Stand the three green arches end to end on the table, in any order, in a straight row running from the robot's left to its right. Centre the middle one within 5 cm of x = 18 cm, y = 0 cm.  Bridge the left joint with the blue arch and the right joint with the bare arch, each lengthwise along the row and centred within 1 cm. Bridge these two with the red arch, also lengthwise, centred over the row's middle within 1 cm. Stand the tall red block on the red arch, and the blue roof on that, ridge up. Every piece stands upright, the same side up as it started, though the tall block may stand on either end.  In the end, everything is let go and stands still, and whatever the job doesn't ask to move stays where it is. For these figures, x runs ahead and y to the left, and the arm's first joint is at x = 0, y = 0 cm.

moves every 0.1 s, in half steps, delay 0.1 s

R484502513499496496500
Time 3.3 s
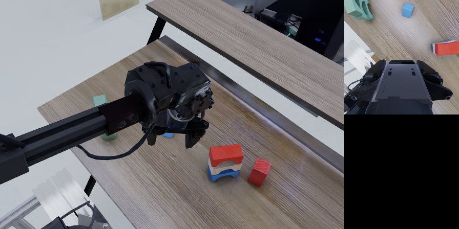C552 R502609318484598513401484496056

R466510525495494497500
R453514538493490497500
R448518546493490497500
R446516546493488497500
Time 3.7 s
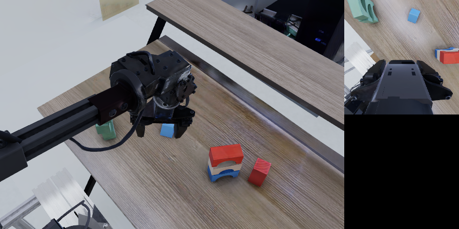C552 R496609324486599510401487491056

R446514546493486497500
R449512548495488495500
R449512549494488493500
R449510549495488495500
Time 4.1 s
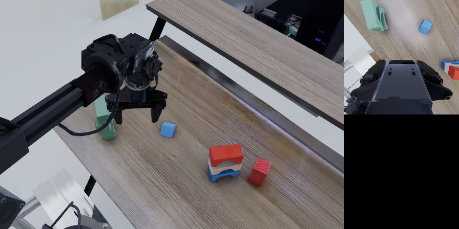C552 R486611333490599506402491484056

R447510550495488495500
R449512551495488495500
R447512550495488495500
R451516547494490493500
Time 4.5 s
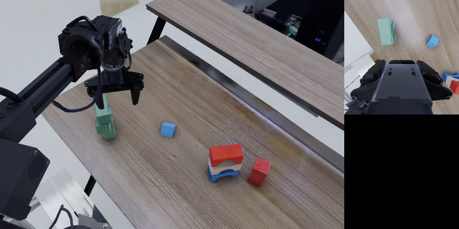C552 R476611343495600503403496476056

R452520543495490495500
R467516527496494499500
R476522521496496499500
R480524523495496497500
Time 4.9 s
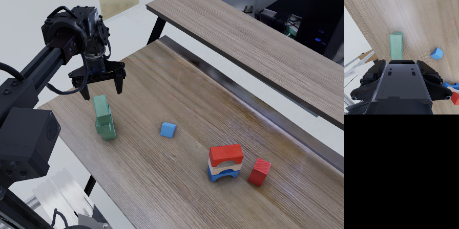C552 R468613350498600501405498470056

R479524519
R486526509
R493526504496500499500
R494526501
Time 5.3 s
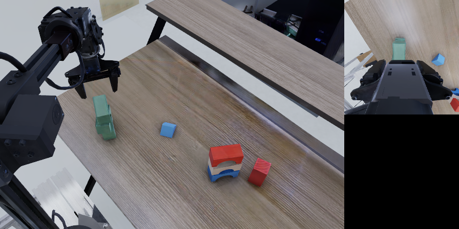C552 R465616353499600501406500467056

R494526499
R496520499
R497522496494502499500
R497524496
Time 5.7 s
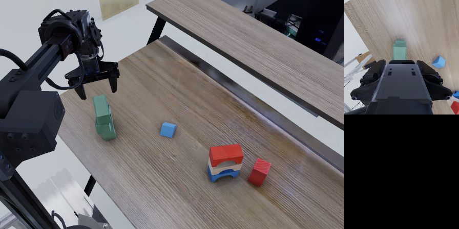C552 R464618354500600501406500467056

R497526496
R499522494
R499516494
R497512495
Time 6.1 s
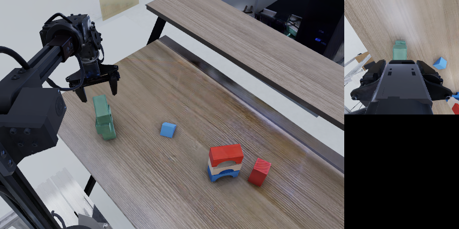C552 R464620354500600500406500466056

R499512496
R499512496
R499512496
R501508496
R500504498
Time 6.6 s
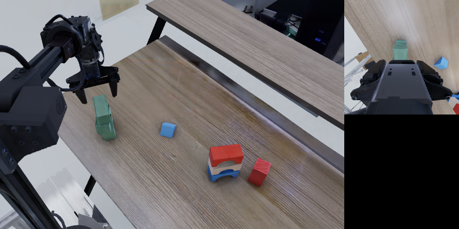C552 R464621354500600499406500467056

hold
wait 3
R497518495
R494538489
R496542491
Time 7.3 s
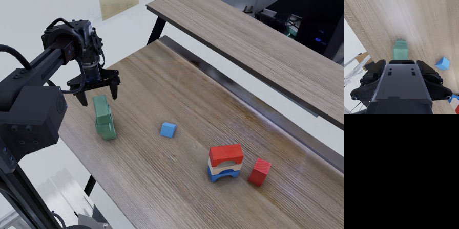C552 R464624353500600499405500468056

R497540496
R500530498
R500522498
R500510500500498500460
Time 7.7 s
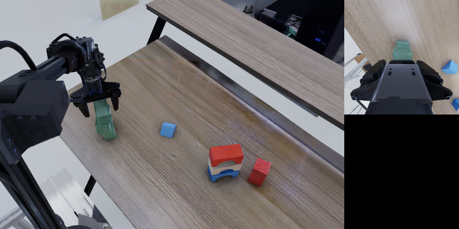C552 R464631353500600499405500467056

R500504500500498500460
R500500500500500500460
R498500500500500500472
R498500500500500500472
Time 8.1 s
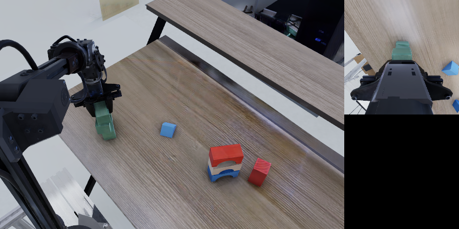C552 R464632353500600499405500467029

R500500500500500500472
R498478502
R497458507502500502490
R499446506
R499440504
R499456504
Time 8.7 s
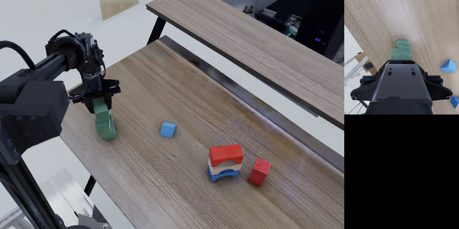C552 R463628353500600497405500467029

R501478504
R500488500
R500488500
R500490500
R498488502
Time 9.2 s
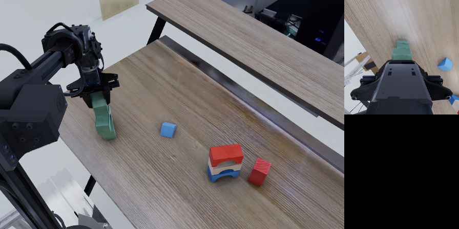C552 R463625353500600499405500467029

R500492502
R500496500
hold
hold
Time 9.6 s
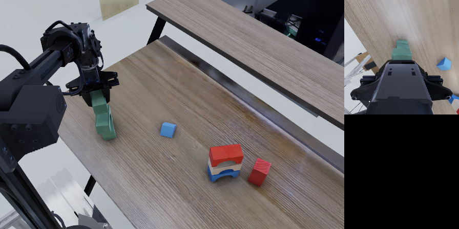C552 R463624353500600499406500467029

hold
R519508484502494500490
R538518466502490500490
R545524452500490500490
R551524451500492500490
R549524449500490500490
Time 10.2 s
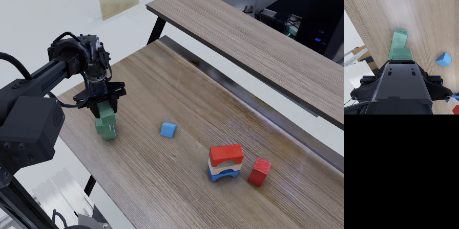C552 R469626346500600498409499459029

R548524447502490500490
R548524447502492500490
R548526447500492500490
R548526447500490500490
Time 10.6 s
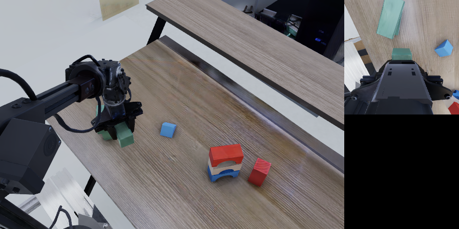C552 R478631336500600498413499450029

R548526445500492500490
R548524445500492500490
R548524445500492502490
R548524445500492500490
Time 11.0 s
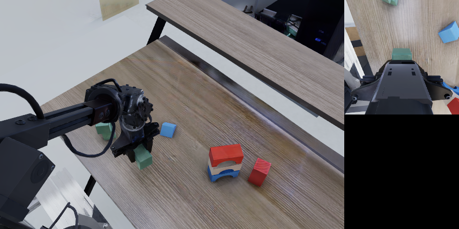C552 R487635326500600497419498441029

R545526444500492500490
R546522445502492500490
R545518450502494498490
R528512468
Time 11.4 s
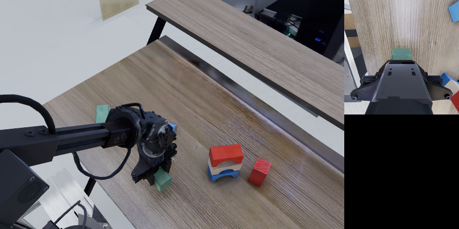C552 R496639316500600498425498434029

R521516471500500500490
R520520469500494500490
R518522468498498502490
R510516480
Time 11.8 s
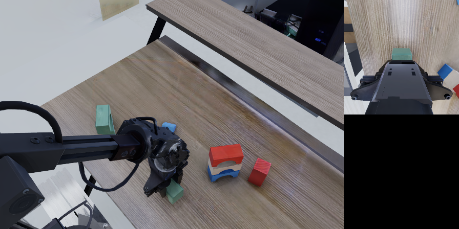C552 R501641311501600499427500431029

R507518486498500502490
R505522485
R505522485498500500490
R503518487
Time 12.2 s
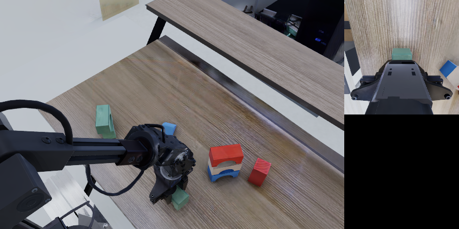C552 R503643309501600499428500431029

R502520489
R500522492
R496524491498498502490
R498518492
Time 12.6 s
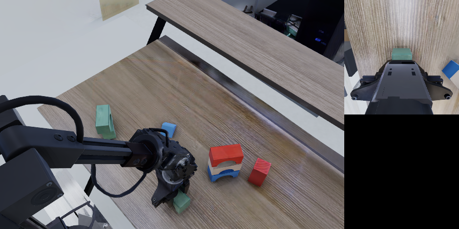C552 R504645308501600499428500431029

R496512493
R497508495
R497508495
R499506494
R499506494
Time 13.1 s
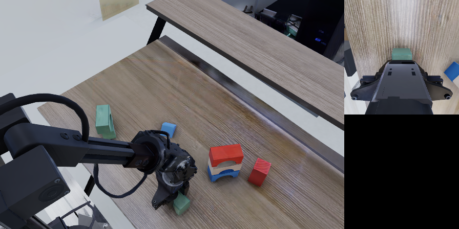C552 R504647308500600499428500430029

R499506496
R500504498
hold
hold
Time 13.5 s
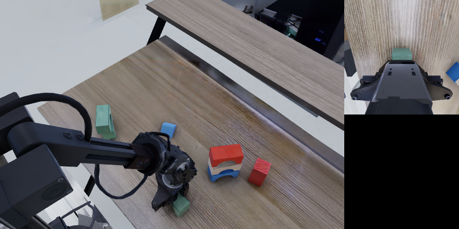C552 R504647307500600499428499431029

hold
R500500500500500500528
R500500500500498500528
R500500500500500500523
R500500500500500500505
hold
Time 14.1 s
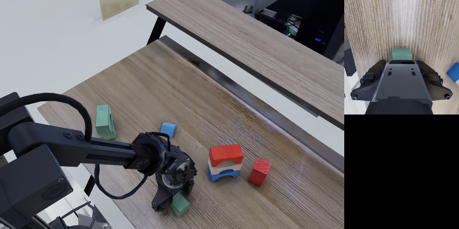C552 R504647307500600499429499430055

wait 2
R499480506502500498500
R499460513
R485452528502506498500
R476446540502514498500
R466452550502512498500
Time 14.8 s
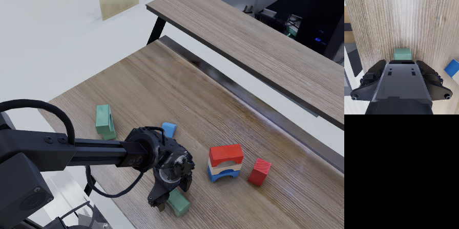C552 R502642309499600498425498434055

R460460553504512497500
R456464552502510498500
R456464552502512500500
R456464552502512500500
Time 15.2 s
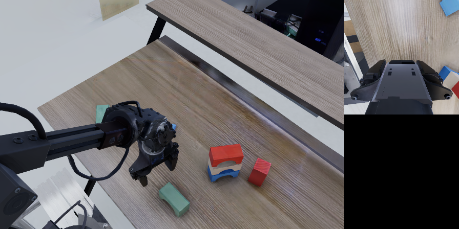C552 R494636318500600498417499445055

R456464552502512500500
R454464553502512500500
R452466553502512500500
R451466551502512502500
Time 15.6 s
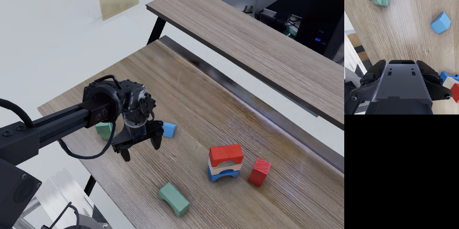C552 R486629327501600500410501456055

R451466549500512502500
R451470549500512502500
R449474549500512502500
R447480550498514502500
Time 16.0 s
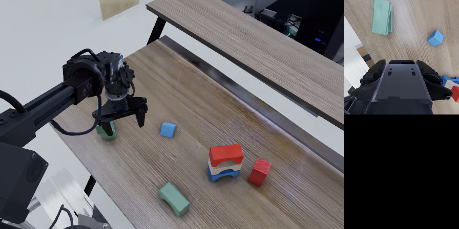C552 R478623337501600502406502467055

R445484550498514502500
R446496546496514503500
R447504540494514501500
R464504524494508501500
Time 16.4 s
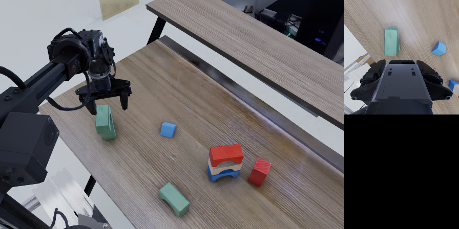C552 R470621347501600502402501480055

R473514518498502502500
R477520519502506502500
R477518519
R482516512
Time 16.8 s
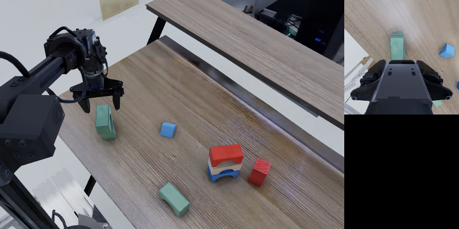C552 R466625349500600498401500484055

R487516505500502502500
R488514502
R488514500
R487510499
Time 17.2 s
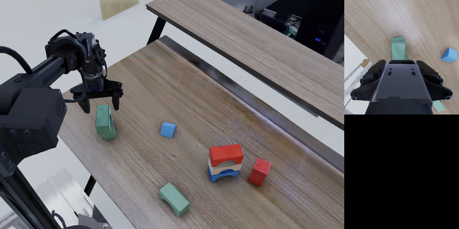C552 R465627351500600500401500485055

R488510500
R490514500
R488516500498502500500
R490510500
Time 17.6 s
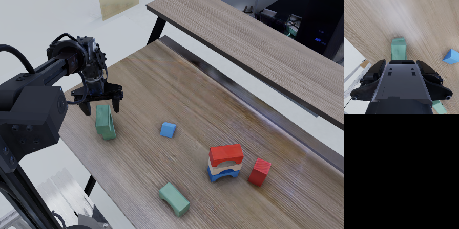C552 R465630351500600500401500485055

R490504500
R490502500
R492500500
R492500500
R492500500
R494500499
